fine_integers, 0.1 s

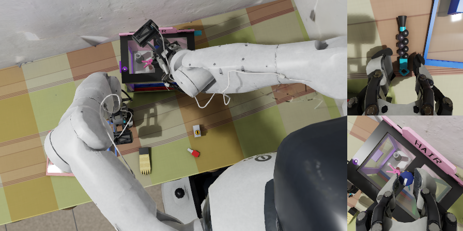R 494 156 232, 56 32 -76, 50 -87 0, 26. L 329 337 16, -34 -3 -94, 9 99 -6, 33. Camera 209 171 1185, 8 -1 -100, -25 -97 -1
49422,15624,23195,-27000,-7176,-9940,2551,32916,33669,1641,-1433,-27881,663,3341

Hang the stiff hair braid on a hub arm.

49318,15621,22898,-27543,-5985,-10128,4442,32991,33651,1650,-1318,-27885,689,0
